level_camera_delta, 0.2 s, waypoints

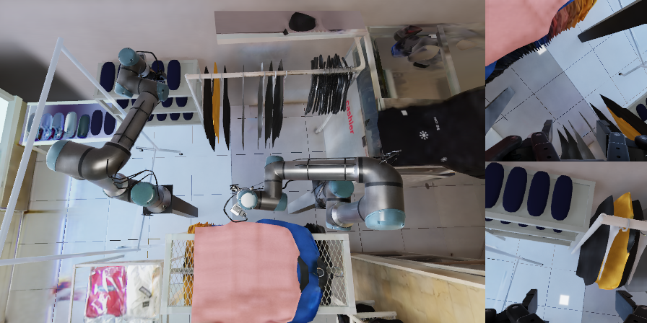R -459 1231 766, 5 98 20, 98 -9 17, 88. L 1 1291 186, -6 97 22, -82 -17 55, 53. Camera 1492, 0 96 26, 100 0 0

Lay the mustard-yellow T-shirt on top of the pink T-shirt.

R500500500500500500500 L492485561494499506499
